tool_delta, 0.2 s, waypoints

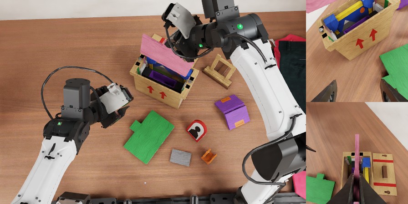R 44 596 399, -64 70 33, 47 2 88, 7. L -98 729 284, 53 65 55, 56 23 -80, 55. Camera 896, 0 93 36, 100 0 0

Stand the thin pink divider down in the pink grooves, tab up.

R473507524493493496493 L494506509491494520501
